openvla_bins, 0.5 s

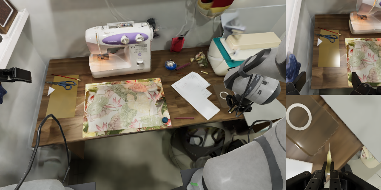R 481 83 891, -5 57 82, 77 54 -34, 9. L -405 -45 522, -7 8 99, 99 -8 8, 88. Camera 817, 3 -55 -84

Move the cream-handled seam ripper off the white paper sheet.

130 137 137 128 131 131 0 128 128 128 128 128 128 255
